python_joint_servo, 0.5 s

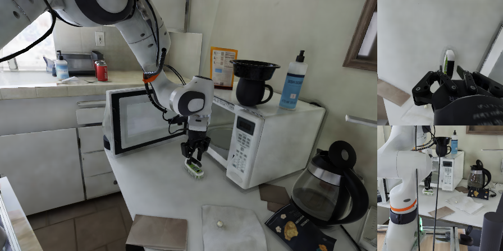R joints 3 48 -5 -96 6 144 92, 669 -23 65, -1 0 -100, 99 -15 -1, 52. Camera 66 -495 542, 70 60 -39, 68 -73 8
arm.servo_j([0.049, 0.837, -0.093, -1.669, 0.103, 2.506, 1.608])
arm.gripper.move(0.052)

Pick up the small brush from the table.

arm.servo_j([0.053, 0.859, -0.097, -1.653, 0.101, 2.517, 1.609])
arm.gripper.move(0.000)
